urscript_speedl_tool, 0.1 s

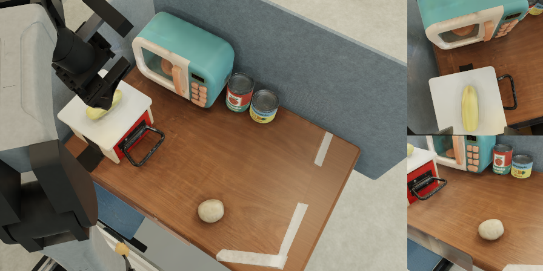R -209 560 365, 28 93 25, 69 -2 -73, 73. Camera 747, 0 90 44, 100 0 0

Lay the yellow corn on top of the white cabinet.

speedl(in_tool([0.002, -0.004, -0.002, 0.00, 0.00, 0.00]), a=5)
rq_move(2)
